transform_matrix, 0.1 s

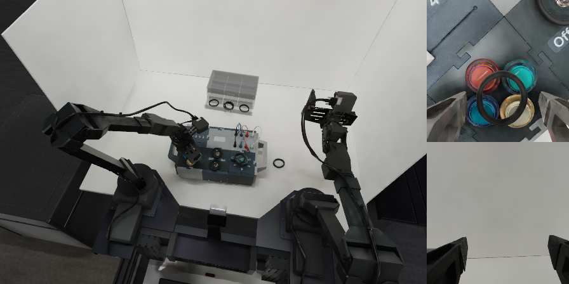R 293 -285 373, 100 4 -3, 4 -100 -6, 67. L 166 143 117, 18 -19 -97, -69 -73 1, 60. Camera -340 -30 976, 55 9 -83, 16 -99 0
right matrix: 0.030 0.042 0.999 0.293 -0.060 -0.997 0.043 -0.285 0.998 -0.061 -0.028 0.373; gripper: 0.067
left matrix: 0.704 -0.687 0.180 0.166 -0.661 -0.727 -0.185 0.143 0.258 0.011 -0.966 0.117; gripper: 0.060

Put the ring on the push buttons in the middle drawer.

right matrix: 0.029 0.042 0.999 0.293 -0.060 -0.997 0.044 -0.284 0.998 -0.061 -0.026 0.373
left matrix: 0.700 -0.691 0.177 0.166 -0.667 -0.722 -0.182 0.143 0.253 0.010 -0.967 0.111; gripper: 0.061
